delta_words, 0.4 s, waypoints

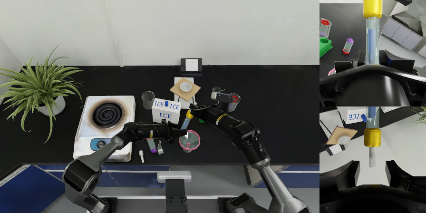R 141 621 427, -44 47 77, -85 -49 -18, 43. L 86 731 388, 98 16 12, 18 -46 -87, 22. Camera 998, -1 82 57, 100 2 0

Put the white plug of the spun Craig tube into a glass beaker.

R left 10 down 12 away 20 tipleft 1 close 1 L right 0 close 22
